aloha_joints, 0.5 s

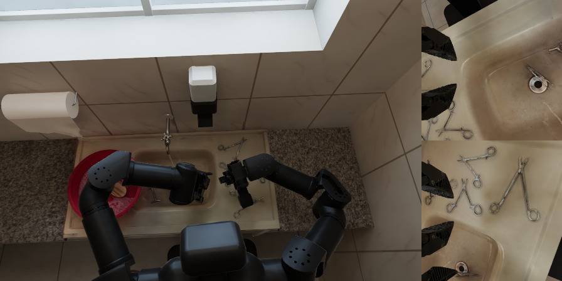R joints -55 -44 66 -111 42 -44 82, 384 -108 132, 21 6 -98, -26 97 0, 42. L joints -102 22 -115 -119 -126 -56 28, 326 12 122, -5 -12 -99, 92 -40 0, 43. Camera 70 -10 1346, 38 -2 -92, -8 -100 -1
[-1.783, 0.390, -2.012, -2.082, -2.193, -0.972, 0.495, 0.46, -0.954, -0.771, 1.160, -1.943, 0.736, -0.773, 1.429, 0.45]

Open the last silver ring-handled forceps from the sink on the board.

done
